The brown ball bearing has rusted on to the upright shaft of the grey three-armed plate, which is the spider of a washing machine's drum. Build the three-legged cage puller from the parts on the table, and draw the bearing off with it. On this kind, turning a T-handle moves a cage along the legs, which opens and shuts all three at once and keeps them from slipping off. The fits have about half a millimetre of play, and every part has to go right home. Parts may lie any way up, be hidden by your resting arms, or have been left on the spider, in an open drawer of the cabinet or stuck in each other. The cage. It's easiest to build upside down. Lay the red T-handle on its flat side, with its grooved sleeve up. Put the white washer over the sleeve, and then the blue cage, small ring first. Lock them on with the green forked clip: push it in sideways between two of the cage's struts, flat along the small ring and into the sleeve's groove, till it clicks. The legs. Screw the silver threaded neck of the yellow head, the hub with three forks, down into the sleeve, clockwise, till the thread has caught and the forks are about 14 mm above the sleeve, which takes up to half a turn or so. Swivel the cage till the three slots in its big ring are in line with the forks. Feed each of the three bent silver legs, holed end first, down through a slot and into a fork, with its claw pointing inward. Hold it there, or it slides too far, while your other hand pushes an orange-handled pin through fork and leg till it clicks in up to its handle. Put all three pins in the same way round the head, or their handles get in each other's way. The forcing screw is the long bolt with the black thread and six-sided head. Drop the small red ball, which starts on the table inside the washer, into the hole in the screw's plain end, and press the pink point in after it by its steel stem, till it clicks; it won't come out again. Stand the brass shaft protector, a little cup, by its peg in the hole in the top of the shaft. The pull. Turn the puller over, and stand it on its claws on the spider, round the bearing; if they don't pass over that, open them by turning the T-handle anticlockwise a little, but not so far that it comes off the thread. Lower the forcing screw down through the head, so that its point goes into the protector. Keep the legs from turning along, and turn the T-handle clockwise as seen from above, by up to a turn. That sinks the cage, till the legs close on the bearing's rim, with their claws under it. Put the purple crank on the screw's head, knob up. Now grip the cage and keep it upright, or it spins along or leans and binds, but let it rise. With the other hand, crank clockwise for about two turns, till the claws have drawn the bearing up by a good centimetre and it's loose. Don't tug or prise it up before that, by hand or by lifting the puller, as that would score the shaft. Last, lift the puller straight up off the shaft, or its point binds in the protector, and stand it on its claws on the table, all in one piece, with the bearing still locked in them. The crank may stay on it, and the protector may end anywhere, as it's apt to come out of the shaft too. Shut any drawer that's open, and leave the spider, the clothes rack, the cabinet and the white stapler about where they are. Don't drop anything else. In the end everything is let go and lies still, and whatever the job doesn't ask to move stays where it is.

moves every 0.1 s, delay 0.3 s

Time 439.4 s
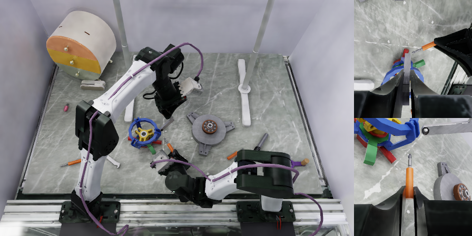C559 R505722347463522590568441543012 L503696368541590487519478404009

L499502501
hold
hold
hold
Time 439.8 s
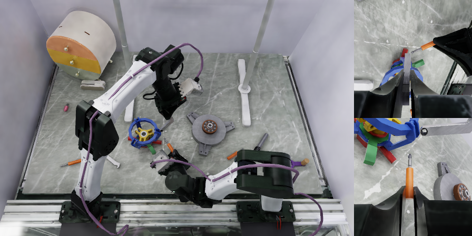C559 R505722347463522590568441543012 L503696368540591487519478404009

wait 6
L499501500
L498502500
L498502499
L498501499
L499499501
L498498501
L498496502503500499491
L497496501503500499491
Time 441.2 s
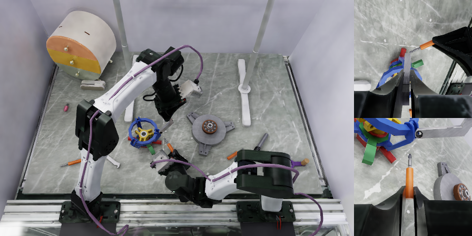C559 R505722347463522590568441543012 L502698367539591484519476405009

L497495501503500499491
L497495502503500499491
L497495502
L497495502
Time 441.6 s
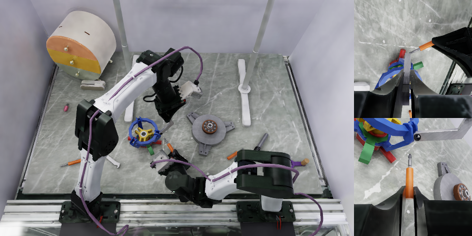C559 R505722347463522590568441543012 L502699367540590484519475405009

L497495502
L497496502
L498496502
L498496502
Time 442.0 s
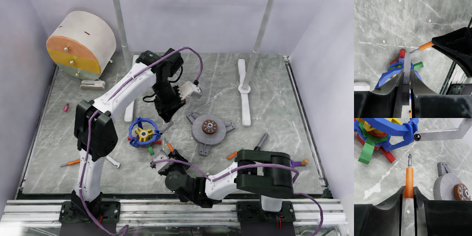C559 R505722347463522590568441543012 L502699366540590485518476405009

L499497502
L499497502
L499498502
L500498501
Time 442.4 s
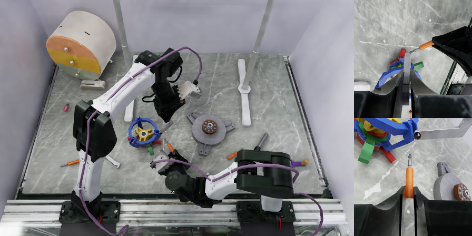C559 R505722347463522590568441543012 L502698367541590485518476405009

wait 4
L501499501503501501491
L501500501505502501491
L500500500507503501491
L499500499508504501491
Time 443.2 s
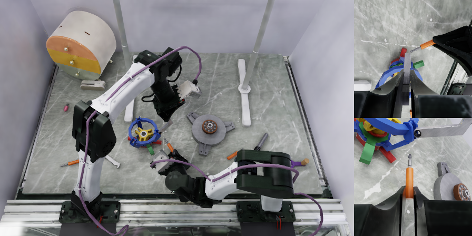C559 R505722347463522590568441543012 L501698367540590486518477404009

L500502498508504500491
L501503497508505500491
L503504497508505500491
L503505497508505501491
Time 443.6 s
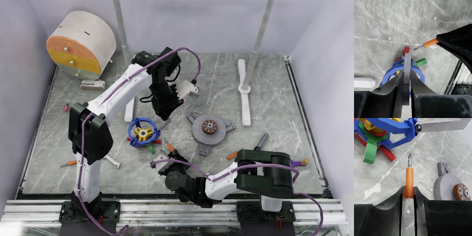C559 R505722347463522590568441543012 L500697367540591491518483403009

L503506497508505501491
L503506497508505501491
L502507497508505501491
L501508498508505502491
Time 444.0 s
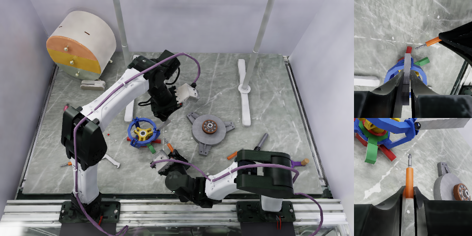C559 R505722347463522590568441543012 L499696366540591497514491401009

L502508499506504502491
L503507500504503501491
L504506501
L504506500
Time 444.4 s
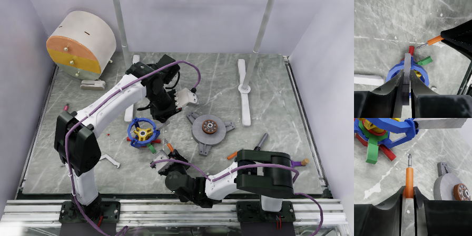C559 R505722347463522590568441543012 L499697365540592502510498401009

L504505500
L504505499
L504504499
L503502499
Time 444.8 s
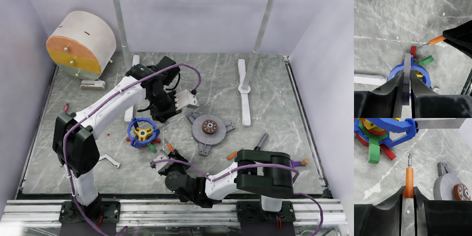C559 R505722347463522590568441543012 L499697365539592504509501400009

L503501499
L502501500
hold
hold
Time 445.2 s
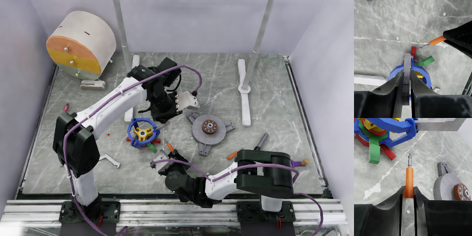C559 R505722347463522590568441543012 L499698365539592505508501400009

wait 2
L500503502498498501491
L499504504497496501491
L498505506496493501491
L497506508496491502491
L497507509496489502491
L497506510497488501491
L495506512497487501491
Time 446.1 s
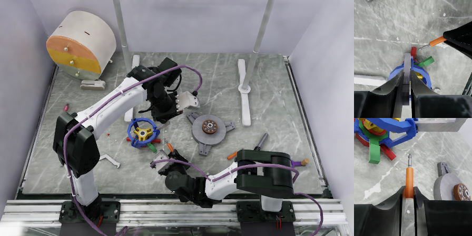C559 R505722347463522590568441543012 L499698365539592504509501400009

L494507513497486501491
L494508514498485501491
L493508513498485502491
L493509513498485502491
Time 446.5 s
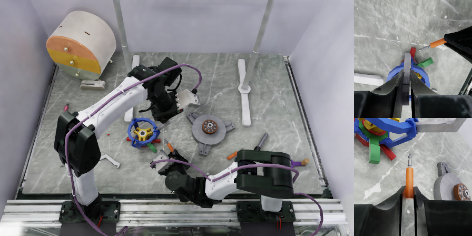C559 R505722347463522590568441543012 L499699366539592506515500401009

L492510513498485502491
L491511512497485502491
L490512512497485502491
L490513511497485502491
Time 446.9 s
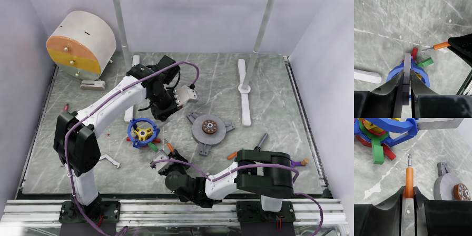C559 R505722347463522590568441543012 L499698368539592510525500403009

L490513511497485502491
L492512509498488502491
L493510507498491502491
L494509505498493502491
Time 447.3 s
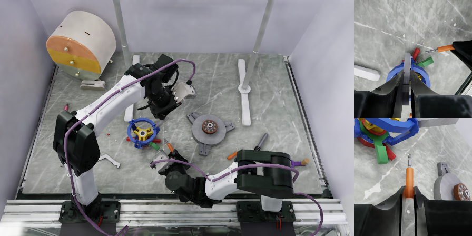C559 R505722347463522590568441543012 L497699370538592513534499406009

L495508504498494502491
L495508504498495502491
L495508504498495502491
L495508504498496502491
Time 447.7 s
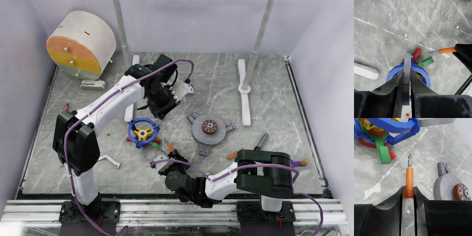C559 R505722347463522590568441543012 L497700371537592515539499408009

L496508503498497502491
L498505502
hold
hold
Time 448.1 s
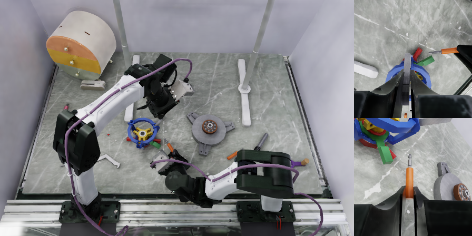C559 R505722347463522590568441543012 L496701372535592516542499409009

hold
hold
hold
hold
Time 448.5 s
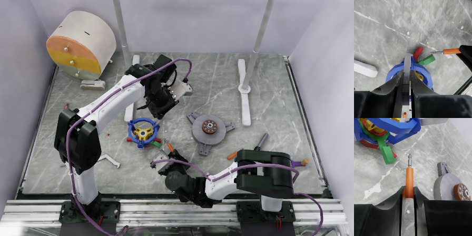C559 R505722347463522590568441543012 L495702372534593515544499410009

hold
L500501499
L499502498
L498504498500499500491
L497505497
L497504498
L498502499
L498501499
L497501498
L497502499
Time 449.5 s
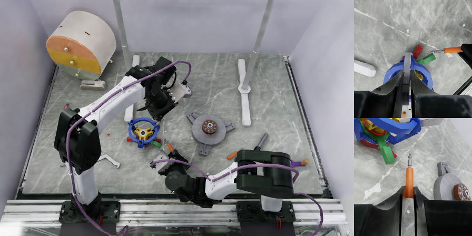C559 R505722347463522590568441543012 L494704372533593515544499410009

L497502499
L497502500
L496502500
L496502499
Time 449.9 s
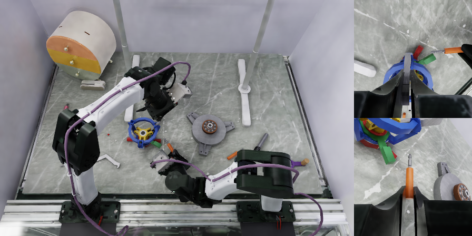C559 R505722347463522590568441543012 L494704372533593515544499410009

L495502499
L495503500
L495503500
L495503499
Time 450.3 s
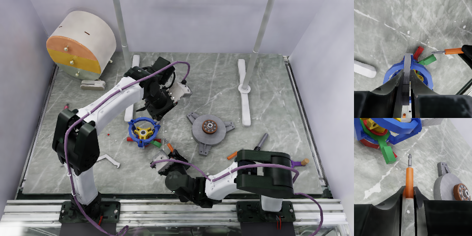C559 R505722347463522590568441543012 L494704372534593516544499410009

L495503498
L495503497
L495503496
L495503495
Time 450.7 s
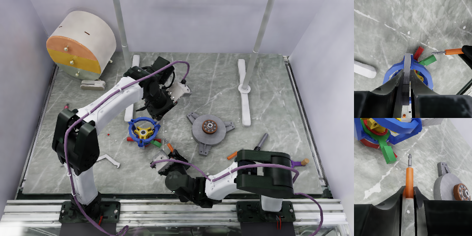C559 R505722347463522590568441543012 L494704373535592516545499411009

L495503494
L495504494
L494504495
L494505495
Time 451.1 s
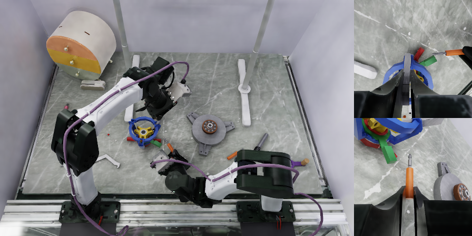C559 R505722347463522590568441543012 L494704373535592517545499411009

L494505495
L494505495
L494505495
L494505495
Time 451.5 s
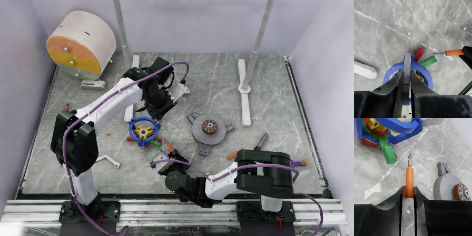C559 R505722347463522590568441543012 L494704373535592517545499411009

L494505495
L494505495
L494505495
L494505495
L494505495
L495504495
L495502496
L496501496498501501491
L497499496
L497498497
L498496497498502501491
L499495497498503501491
L500494498499503501491
L500495500499502500491
L500495502500500499491
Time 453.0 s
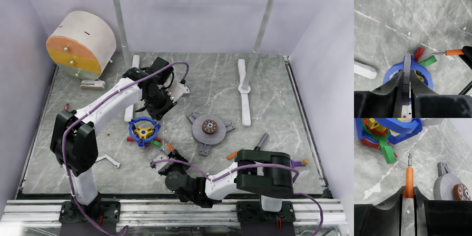C559 R505722347463522590568441543012 L494704372535592517545499410009

L500494503501498499491
L500494504501497499491
L500494503
L500494503
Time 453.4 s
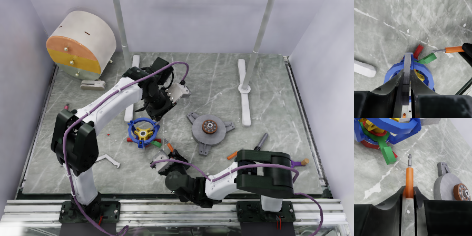C559 R505722347463522590568441543012 L493704372534593515544498410009

L501494503
L501494503
L501494503
L501494503
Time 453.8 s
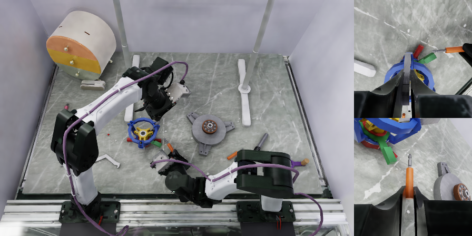C559 R505722347463522590568441543012 L493704372534593515545498411009

L501494503
L501495503
L500497501
hold
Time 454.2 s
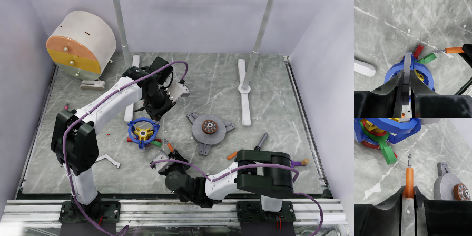C559 R505722347463522590568441543012 L493704372534593516546498411009

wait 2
L499500499
L498501499
L498501499
L498502498
L497503498
L497503497500501500491
L497503497500502500491
L497503496500503500491
L498504496500504500491
L498504495500504500491
L498504495500505500491
L498504494500506500491
L498504494500506500491
L498504493500506500491
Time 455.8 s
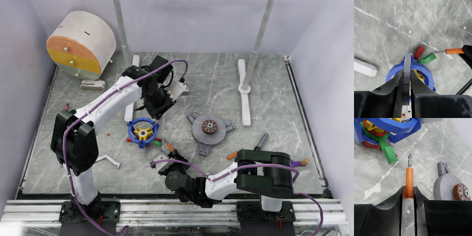C559 R505722347463522590568441543012 L493703373535592517546499411009

L498504493499506500491
L498503493500506500491
L498503493500506500491
L498503493499506500491
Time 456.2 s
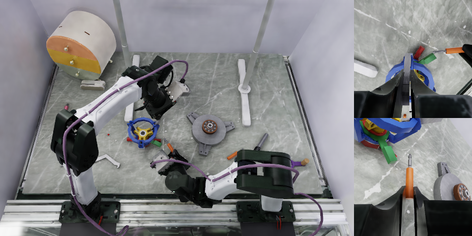C559 R505722347463522590568441543012 L493703373535592516544499410009

L499502494500505500491
L499501495499503500491
L499501496
L499502497
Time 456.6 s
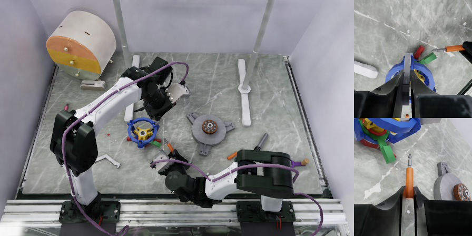C559 R505722347463522590568441543012 L493704372536592515541499409009

L499502497
L499501497
L499501498
L499501498
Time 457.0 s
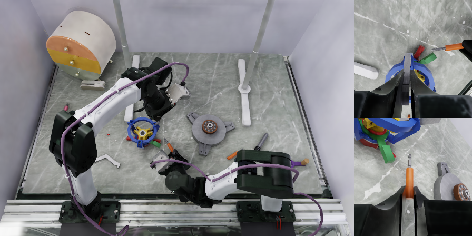C559 R505722347463522590568441543012 L493704371537592514538499408009

L499501498
L499501498
L499501498
L499501498
L499501498
L499501498
L499501498
L499501498
L499501498
L499501498
L499501498
L499501498
hold
R494500497501502499490 L501500500
R487501494502504498490 L502499500
R482501492502507496490 L503498501
R480504489502508494490 L504497502
R485507490502510493490 L505497503501501499491
R491508491502510492490 L507497505502502499491
R498509494502509492490 L509497508504502498491
R500508498502508492490 L509497509504502497491
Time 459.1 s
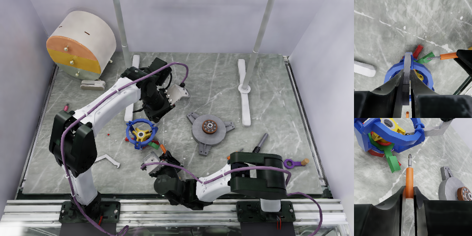C559 R497720344465520592570441540012 L492704369535593511538497408009

R501507501502507493490 L509497509504503497491
R498506502502507494490 L509497509504503497491
R499506501502506494490 L510497508504503497491
R501505504502505495490 L509496509504503497491
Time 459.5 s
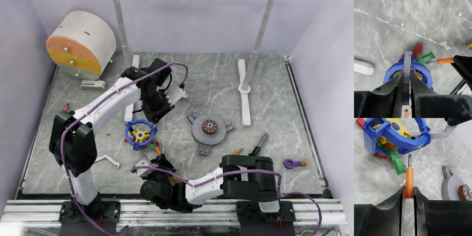C559 R493721342471520594570438535012 L491704368534594510538496408009

R503505506502503495490 L507496508504502497491
R503505508502503496490 L507496508504501497491
R502504507502502496490 L506497508504501497491
R502503506501502497490 L506497508504501497491
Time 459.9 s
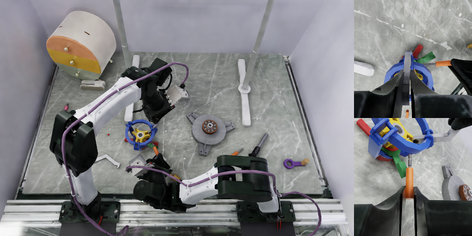C559 R491722343474520594570437533012 L492704369534593510537496407009

R502502506501503498490 L506497507504501498491
R502501506501503498490 L505497506503500498491
R502501505501503498490 L504497505503500498491
R502502505501503498490 L503498504
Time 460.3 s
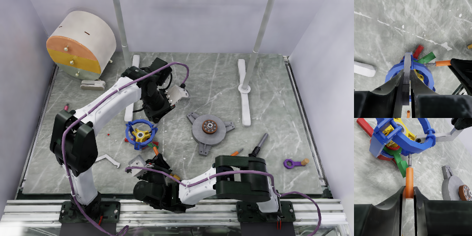C559 R491722343474520594569435533012 L492704369535593510536497407009

R503503505501502497490 L502498502
R504503503501502497490
R504502502501501497490
R503500500
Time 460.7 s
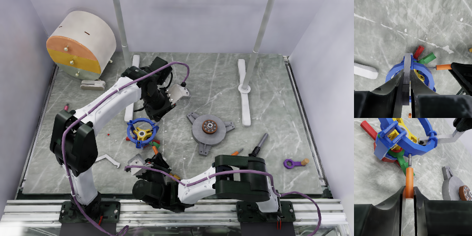C559 R490722344475520595570436532012 L493703371537592512536498407009

hold
hold
hold
hold
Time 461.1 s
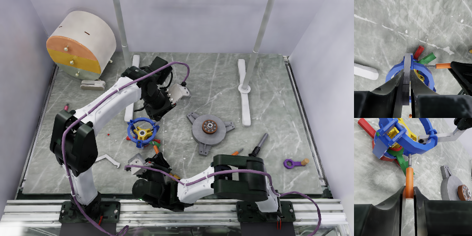C559 R491723344477520595569434531012 L493703371537592513536498407009

hold
L499500498500501501491
L500500497499503501491
L500500497500504501491
L500500496499505500491
L499500495499505500491
L499500495499506500491
L499500495499505501491
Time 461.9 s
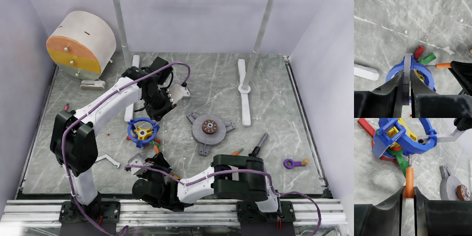C559 R491723344477520595568434530012 L494703371537592512534499406009

L499500495498503501491
L498500495
L498500495
L498500495
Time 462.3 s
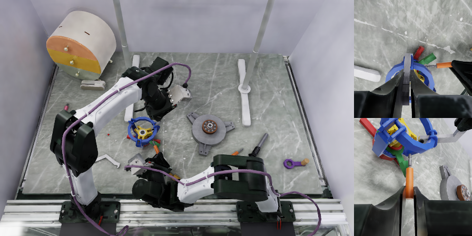C559 R491723344477520595568434530012 L494703371538592512531500405009

L498500496
L498500496
L498501496
L498502497
